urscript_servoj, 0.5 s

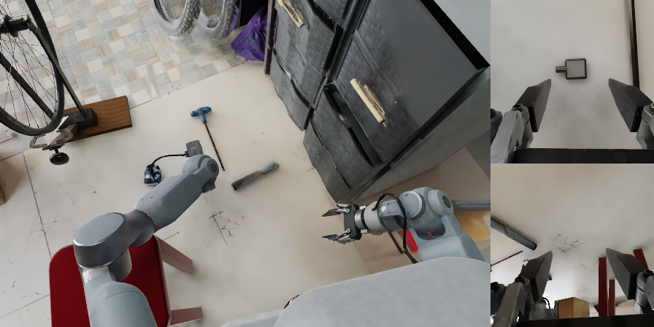R joints -91 61 40 122 154 23 79, 256 -183 242, 16 52 -84, -96 29 -1, 59. L joints 12 -69 63 -55 -110 15 -39, 592 141 48, 43 3 -90, 9 -100 0, 61. Camera 114 81 1194, 37 -8 -93, -21 -98 0
servoj([-1.5864, 1.0628, 0.6939, 2.1375, 2.6943, 0.3941, 1.3734]) # right
rq_move(106) # right
servoj([0.2067, -1.2043, 1.1023, -0.9534, -1.9139, 0.2640, -0.6749]) # left
rq_move(102) # left

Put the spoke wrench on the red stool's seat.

rq_move(105) # right
servoj([0.2188, -1.2589, 1.1161, -0.8187, -1.8972, 0.2742, -0.5935]) # left
rq_move(100) # left
